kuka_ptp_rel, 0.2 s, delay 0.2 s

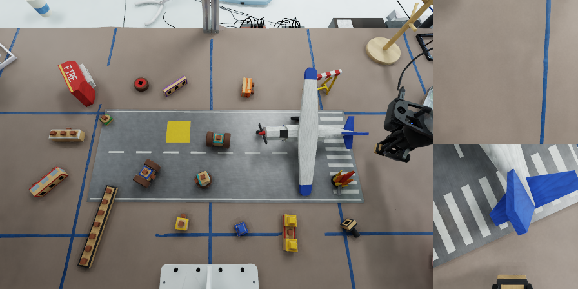R joints 53 -93 103 -68 123 -17, 439 -530 70, 1 0 -100, 90 -43 1, 31. L joints -92 -88 -91 -74 -134 16, 409 878 193, -22 1 -98, -3 -100 0, 88. Camera 226 -18 691, 35 -1 -94, -1 -100 1

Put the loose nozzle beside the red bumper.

R: PTP_REL {A1 -6.67, A2 -2.93, A3 6.97, A4 1.67, A5 -5.49, A6 -9.99}
R: GRIP(0.0)
